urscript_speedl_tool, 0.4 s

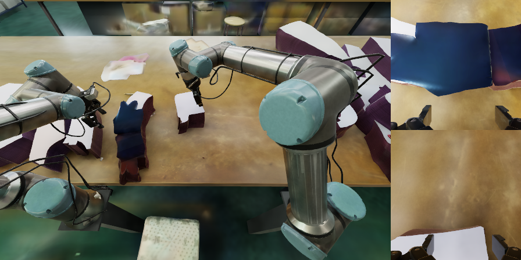R 26 606 640, 30 95 4, 11 0 -99, 81. L -456 612 502, 25 97 5, 20 0 -98, 87. Camera 763, 0 81 59, 100 0 0

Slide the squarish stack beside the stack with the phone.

speedl(in_tool([-0.207, -0.035, -0.057, 0.01, -0.06, -0.08]), a=5) # right
rq_move(6) # right
speedl(in_tool([0.000, 0.000, 0.000, 0.00, 0.00, 0.00]), a=5) # left
rq_move(0) # left
